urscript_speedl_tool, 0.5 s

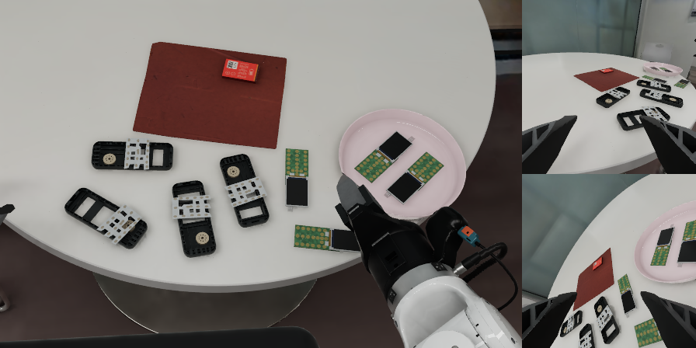R 174 725 421, -24 36 90, 67 73 -12, 62. L -265 769 440, 74 22 63, 66 -7 -75, 64. Camera 853, 7 85 53, 100 -8 0

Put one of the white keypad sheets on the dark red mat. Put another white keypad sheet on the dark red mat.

speedl(in_tool([-0.216, -0.096, 0.154, -0.37, -0.46, -1.11]), a=5) # right
rq_move(38) # right
speedl(in_tool([0.041, 0.008, 0.107, -0.79, -0.30, 0.14]), a=5) # left
rq_move(34) # left
